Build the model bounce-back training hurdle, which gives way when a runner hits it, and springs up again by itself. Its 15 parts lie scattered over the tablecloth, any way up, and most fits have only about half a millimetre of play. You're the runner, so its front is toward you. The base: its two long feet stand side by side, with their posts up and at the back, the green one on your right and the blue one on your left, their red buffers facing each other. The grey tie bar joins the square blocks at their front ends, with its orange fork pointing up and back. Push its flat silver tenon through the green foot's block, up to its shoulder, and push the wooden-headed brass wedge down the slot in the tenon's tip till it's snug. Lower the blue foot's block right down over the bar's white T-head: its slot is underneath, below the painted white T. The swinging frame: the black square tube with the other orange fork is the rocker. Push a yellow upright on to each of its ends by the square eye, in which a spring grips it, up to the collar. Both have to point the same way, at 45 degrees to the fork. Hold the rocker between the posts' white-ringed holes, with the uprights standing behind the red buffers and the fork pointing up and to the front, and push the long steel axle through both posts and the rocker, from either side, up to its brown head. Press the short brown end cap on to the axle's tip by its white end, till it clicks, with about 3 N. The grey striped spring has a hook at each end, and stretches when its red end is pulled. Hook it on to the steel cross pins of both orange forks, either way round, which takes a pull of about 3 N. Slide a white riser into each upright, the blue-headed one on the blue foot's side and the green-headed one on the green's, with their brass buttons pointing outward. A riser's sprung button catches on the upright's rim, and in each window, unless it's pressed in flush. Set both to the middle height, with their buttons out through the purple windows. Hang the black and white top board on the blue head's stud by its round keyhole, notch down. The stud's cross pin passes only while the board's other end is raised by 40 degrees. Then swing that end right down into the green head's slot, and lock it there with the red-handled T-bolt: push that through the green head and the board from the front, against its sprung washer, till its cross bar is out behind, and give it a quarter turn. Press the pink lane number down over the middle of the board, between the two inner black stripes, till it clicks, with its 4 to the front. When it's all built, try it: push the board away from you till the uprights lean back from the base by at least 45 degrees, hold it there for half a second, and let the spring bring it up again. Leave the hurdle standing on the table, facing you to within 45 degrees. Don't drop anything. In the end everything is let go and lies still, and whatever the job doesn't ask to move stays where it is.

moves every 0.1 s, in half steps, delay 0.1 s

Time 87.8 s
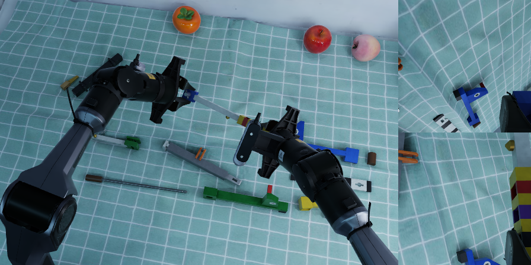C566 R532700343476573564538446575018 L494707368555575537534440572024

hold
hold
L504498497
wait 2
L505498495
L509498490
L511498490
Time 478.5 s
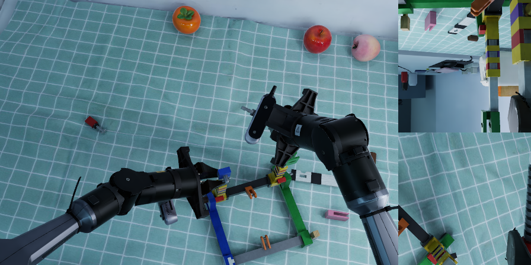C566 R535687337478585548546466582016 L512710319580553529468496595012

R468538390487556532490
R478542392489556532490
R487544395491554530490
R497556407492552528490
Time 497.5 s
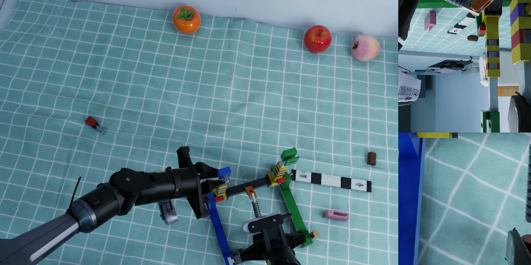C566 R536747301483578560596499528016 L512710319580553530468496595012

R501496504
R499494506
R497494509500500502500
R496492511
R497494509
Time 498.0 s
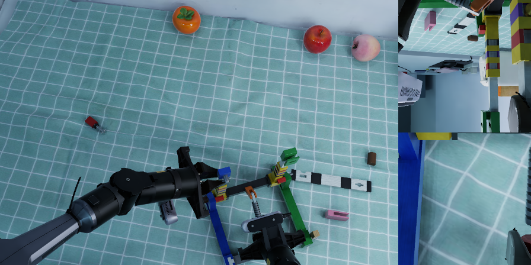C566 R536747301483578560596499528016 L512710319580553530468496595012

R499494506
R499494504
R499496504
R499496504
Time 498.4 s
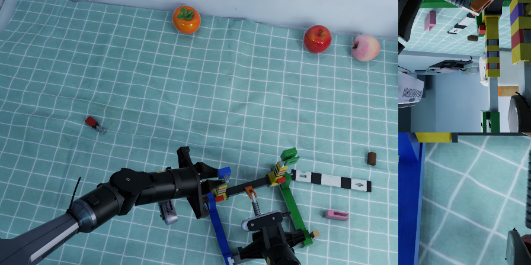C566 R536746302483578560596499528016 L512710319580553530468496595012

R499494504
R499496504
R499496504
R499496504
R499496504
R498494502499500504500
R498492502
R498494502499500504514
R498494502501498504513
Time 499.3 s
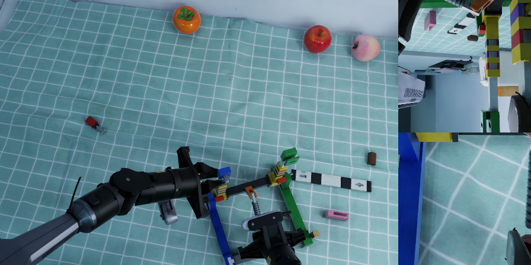C566 R536747302483579559596500528019 L512710319580553530468496595012

R498492502501500504507
R496492503
R496492503
R498492502
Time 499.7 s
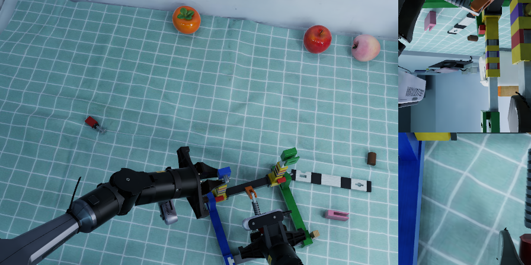C566 R536747302482579559596500528028 L512710319580553530468496595012

R498494500
R498496500
hold
hold
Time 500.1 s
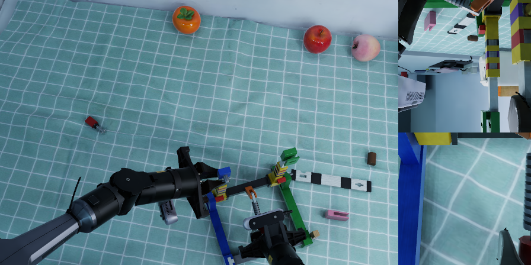C566 R536746302482579559596501528028 L512710319580553530468496595012

hold
L500498500500500500517
L500498500500500500517
L502498500500500498513
L502496498
L502496500
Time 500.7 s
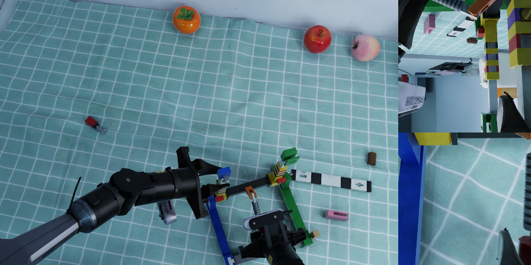C566 R536746302482579559596501528028 L512710319579554530468495595027

L504496497
L504496497
L504496497
hold
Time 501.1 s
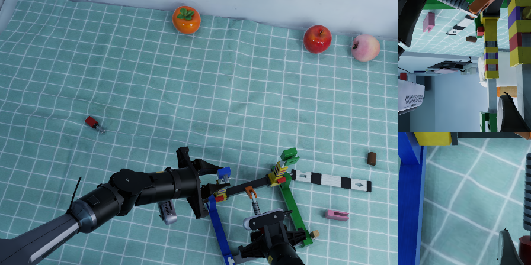C566 R536746302482579559596501528028 L512710319579553530467495594027

hold
hold
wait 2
R500488498504500501500 L488490498
R501474496506502501500 L477482498
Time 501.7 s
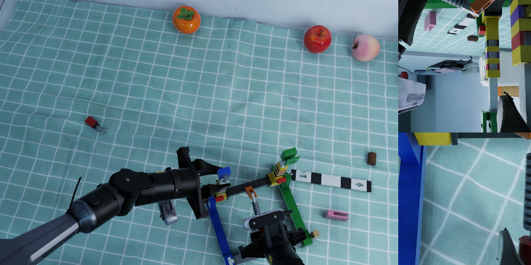C566 R536746302481578559596501528028 L512710319580553529468496595027

R506460487506502501500 L462482492498500500500
R515454479506502497500 L452486490496500503500
R521444493505506495507 L450526494487502510500
R526436508507508493507 L456562501479504518500
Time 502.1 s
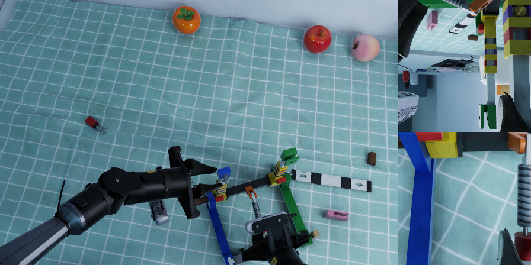C566 R536739300480576562596503527030 L507708318580554528468497595027

R532410535513514494500 L456600503469508521500
R537390555517518493500 L456626505459508525500
R552374560517520493500 L453632498455508522500
R560368557517520493500 L450626492454508518500
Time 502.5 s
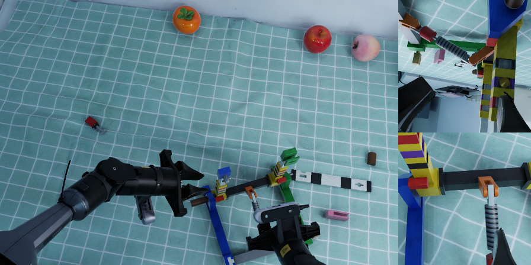C566 R540724305485571569598501520034 L500724319574566515471511595027

R570370543513520492500 L457598487461508512500
R574372535509520492500 L465574483469508509500
R583404535496522488500 L480540487483506505500
R586434541484524486500 L489520492492504503500
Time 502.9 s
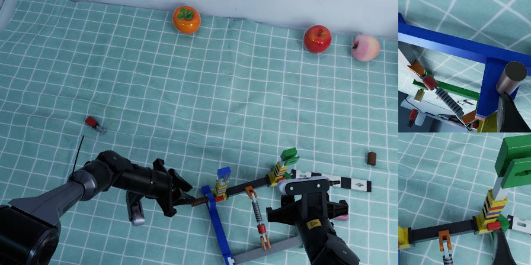C566 R550702313496566575600497508034 L494739318570572498473530592027

R594486558465526485500 L493508495
R601528571451528486500 L493504497
R609560573444526493500 L493504497
R613574571441524499500 L495504497
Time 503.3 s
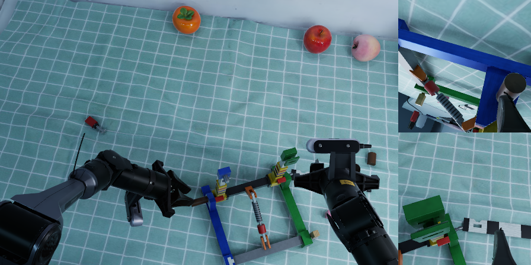C566 R566699323512578561599491492034 L493740317569572496473531591027

R615580562447520509500 L495504497
R616580554450516516500 L497502496
R619582544457512521500
R620584537464510526500
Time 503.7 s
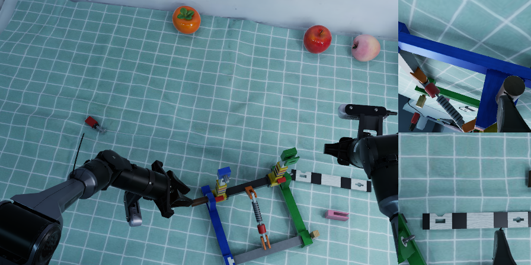C566 R586712333514593534598492482034 L493741317569572495474531591027

R613590532472508527500
R604596530480506526500
R578606530490504514500
R558612533497502505500
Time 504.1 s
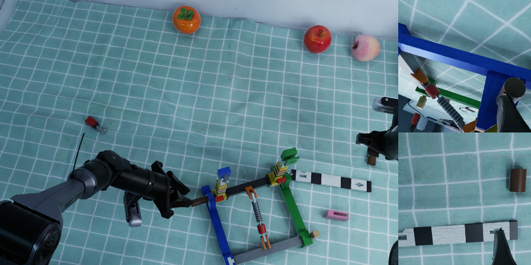C566 R604727338502598518597503476034 L493741317569572495474531591027

R536596533
R525580526504498497500
R516550514
R511526506
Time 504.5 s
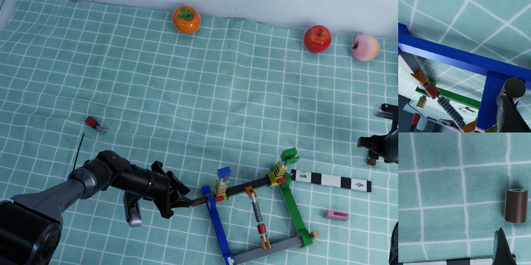C566 R609742342501599517597503476034 L493741317569572495474531591027

R509512503
R506508501
R506508501
R506508501
R506508499
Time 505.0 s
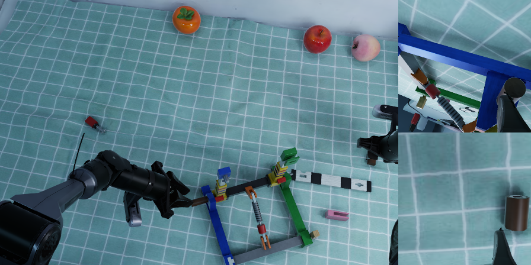C566 R610743343501598518597503477034 L493741317569572495474531591027

R504506499
hold
hold
hold
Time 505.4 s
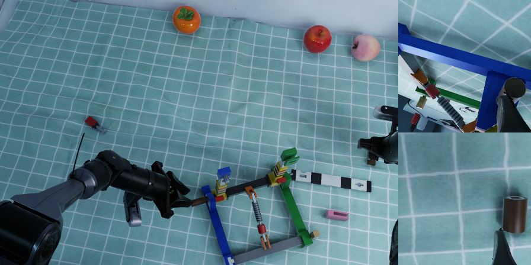C566 R610744343501598518597503477034 L493741317569572495474531591027

hold
R500512502
R499526504502502500500
R499540506
R499548508500504502500
R497546509
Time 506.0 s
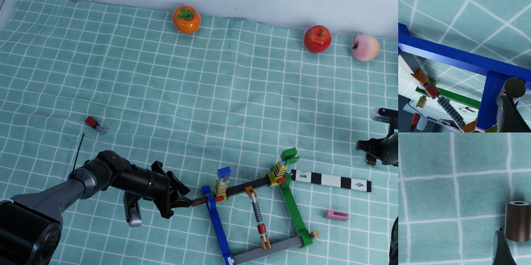C566 R611749344501598518597503476034 L493741317569572495474531591027

R497540509
R499530506
R497522507
R497510505
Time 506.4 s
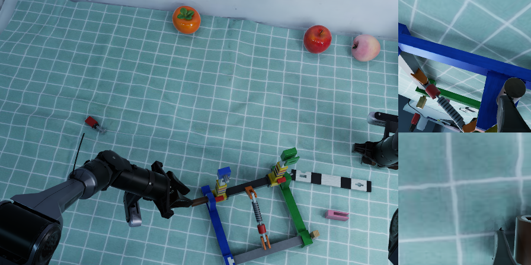C566 R611755345501598518597503476034 L493741317569572495474531591027

R496504503
R496500501
R496500501
R496500501
hold
R496500501500500500465
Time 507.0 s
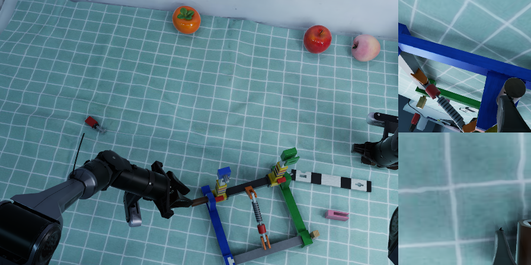C566 R611756345501598518597503475034 L493741317569572495474531591027

R496500501500500500465
R498500500500500500480
R500500500500500500482
R500500500500500500482
R500500500500500500482
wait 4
R502484500 L500502502
R502470500502500498490 L500502502498498500500
R520456497502498486490
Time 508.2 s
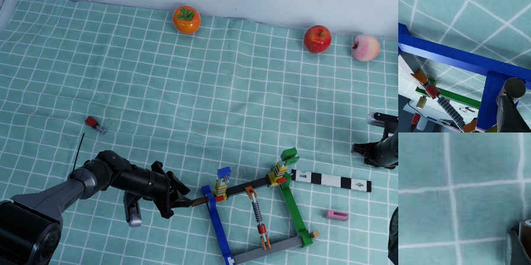C566 R611756345501598518597504475019 L493741317569572495474531591027

R539446494500498476490
R570444493502492453490
R594446495504486437490
R599440508512478427490
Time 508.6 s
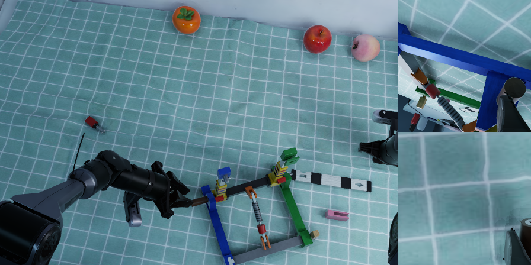C566 R617750344515597519597489476019 L493741317569572495474531591027

R593436523516470424490
R565428538521460430490
R543424550522452436490
R505432554518442446490
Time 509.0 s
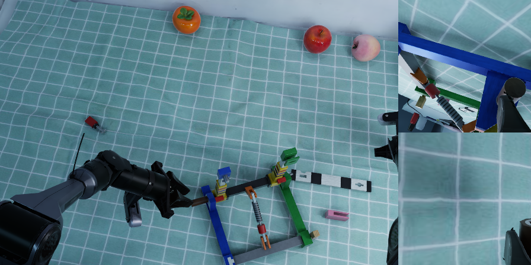C566 R631741347547583532588454490019 L493741317569572495473532591027

R479442556513434455490
R445470545502426465490
R422492533494424475490
R401510516487420480490
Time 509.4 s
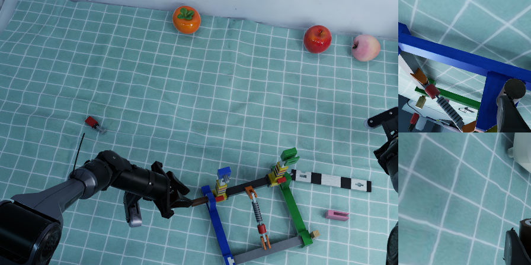C566 R627735355547570554575436518019 L493741317569572495473532591027

R393516505483418481490
R362512496489404482490
R333506493495390485490
R359504480497406484490
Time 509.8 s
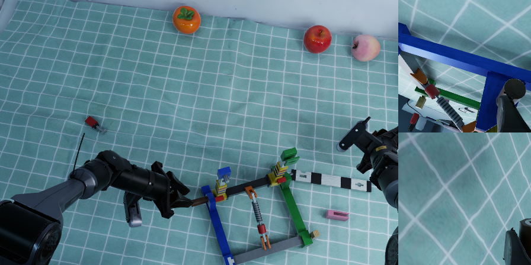C566 R606739356523572565552434554019 L493741317569572495473532591027

R400504470498424478490
R408498460503432479490
R395492454507426483490
R379492443506422489490
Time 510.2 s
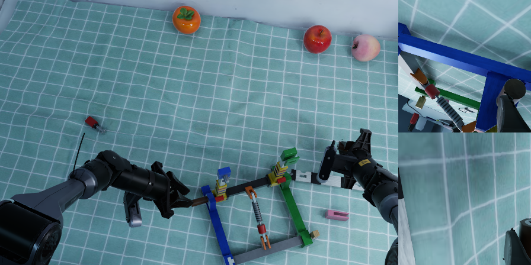C566 R586741350497573569517433572019 L493741317569572495473532591027

R370494434507418493490
R389506439503436495490
R408514446501452496490
R440514465501472496490
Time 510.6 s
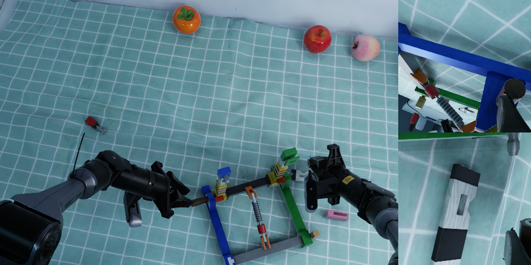C566 R566742339472572563487432572019 L493741317569572495473532591027

R460512480502486498490
R481504493
R492498499
R496496503
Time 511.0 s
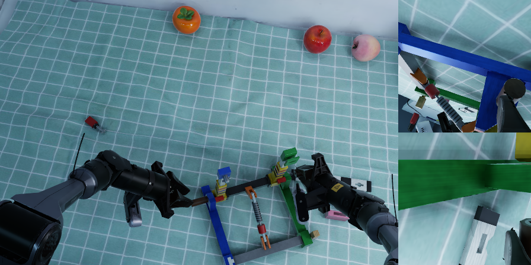C566 R560744335467572561480432570019 L493741317569572495473532591027

R498496502
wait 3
L510508500
L522518498
L528524499
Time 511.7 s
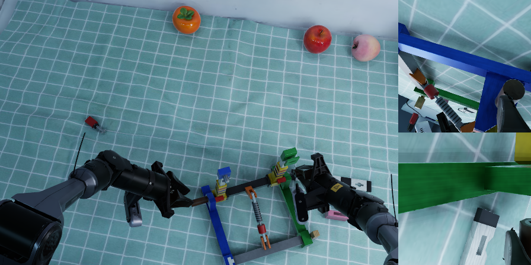C566 R559744335467572561480432570019 L493742317569573495472533590027

L532526499
L528526499
L520522501
L512510502
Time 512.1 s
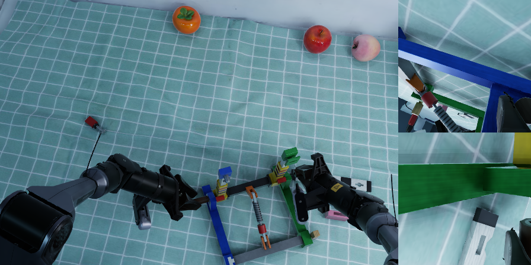C566 R559744336467572561480432570019 L498746316569573494472533590028

L507504503
L504502501
L502500502
hold
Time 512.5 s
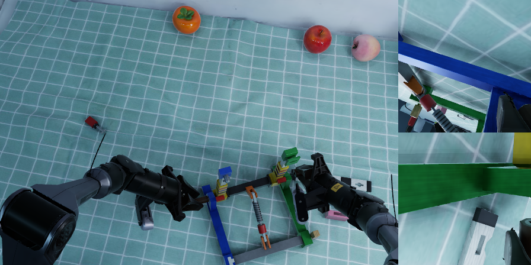C566 R559744336467572561480432570019 L499747316569573495472533590028

hold
L502500502502500502472
L500500502502500502472
L499500506502498502485
L497502507504498501485
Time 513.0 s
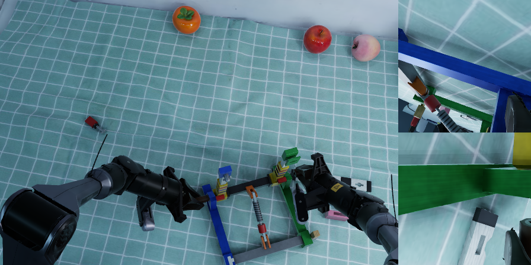C566 R559744336467572561480432570019 L499746315569572494474533591016

L497502507502498502485
L497500505
L499500504
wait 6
R496500499
R492500499
R489500498
R491502495
R491500495
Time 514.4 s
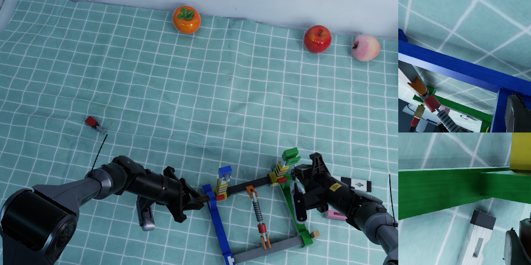C566 R559744336467572561479431570019 L499746315569572494474533591016

R491500495
R491500495
R491502495
R491500495
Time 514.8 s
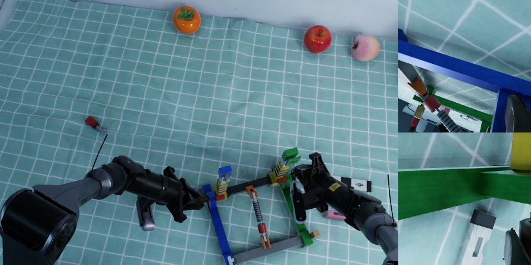C566 R559744336468572561479432570019 L499746315569572494474533591016

R491500495
R493500495
R493500495
R493500497
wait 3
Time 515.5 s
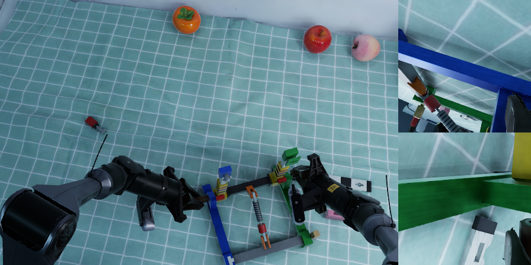C566 R557744335467572561479432570019 L499746315569572494474533591016

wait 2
R498500500
R494500499500498502490 L498498502
R491500497 L500498502500500498490
R488500498499498504490 L502496502
R485500496 L502496500
R483500497499496506490 L504494499
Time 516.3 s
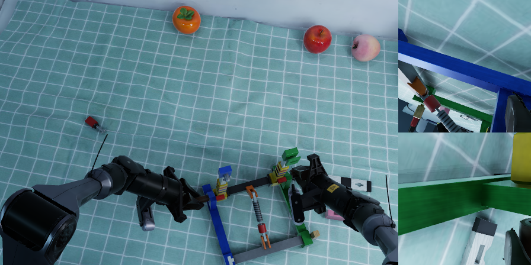C566 R557744335467572561480432570019 L499746315569572494474533591016

R481500495499494504490 L504492499
R479500495499494506490 L506492499499502496490
R477500494499492506490 L506492499
R473500494501492506490 L508490497
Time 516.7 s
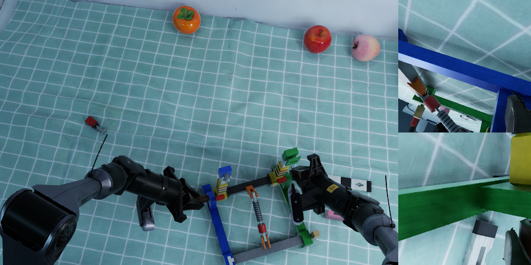C566 R557744335467572560482432571019 L499746315569572494474533591016

R473500494501492506490 L506490499
R473500494501490506490 L506492499
R473500494501490506490 L506492499
R475500494501490504490 L506490499
